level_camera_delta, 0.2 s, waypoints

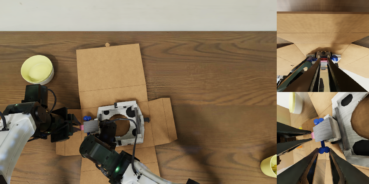R -169 769 122, -56 70 44, 75 66 -9, 27. L -212 756 166, 43 90 8, -14 -2 99, 18. Camera 818, 0 93 37, 100 0 0

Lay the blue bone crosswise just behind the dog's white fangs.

R500501501501500499511 L500502498499500500515
